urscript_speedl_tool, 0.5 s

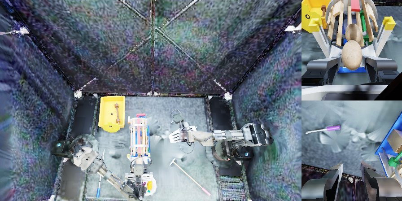R 153 995 276, -10 94 33, -94 1 -33, 30. L -76 1086 128, -3 56 83, 100 1 3, 40. Camera 1236, -1 89 45, 100 1 0

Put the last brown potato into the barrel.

speedl(in_tool([0.000, 0.000, 0.000, 0.00, 0.00, 0.00]), a=5) # right
rq_move(136) # right
speedl(in_tool([0.010, 0.001, 0.016, 0.00, 0.00, 0.00]), a=5) # left
rq_move(255) # left
